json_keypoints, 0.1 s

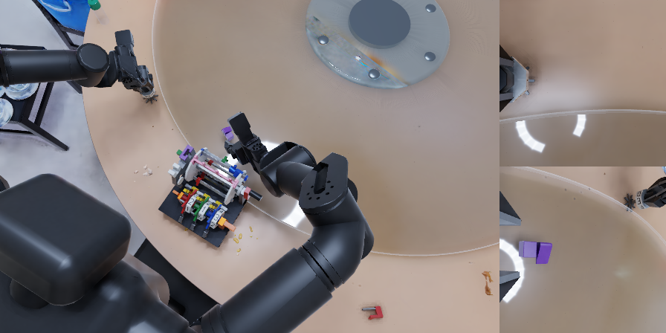R 461 13 106, 29 64 -71, 91 -41 1, 47. L 476 400 73, 18 19 -97, 69 -72 -1, 26. Camera 162 -221 1010, 26 16 -95, 52 -85 0
{"right": {"points": [425.6, -63.8, 191.6, 430.1, 26.4, 105.7, 491.5, -1.3, 106.2]}, "left": {"points": [454.2, 378.0, 188.7, 492.2, 383.7, 72.7, 460.3, 416.8, 73.0]}}

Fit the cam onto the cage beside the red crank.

{"right": {"points": [425.2, -60.0, 186.6, 430.1, 30.4, 100.7, 492.0, 1.9, 101.3]}, "left": {"points": [454.0, 378.5, 188.8, 482.9, 393.3, 72.8, 469.0, 407.7, 72.9]}}
